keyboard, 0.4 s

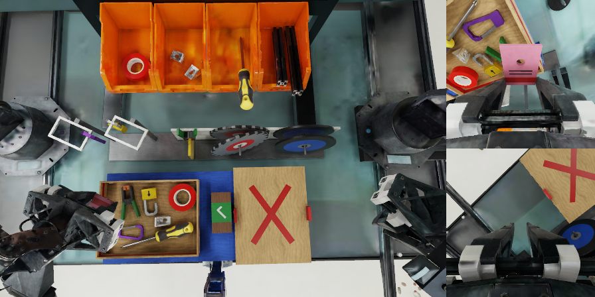R 279 441 -57, -17 96 -20, -77 0 64, 20. L -225 512 -21, 13 95 28, -91 1 41, 43. Camera 682, 2 99 16, 100 -2 0

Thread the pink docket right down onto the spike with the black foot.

L> a31 f4 s11 e32 x43
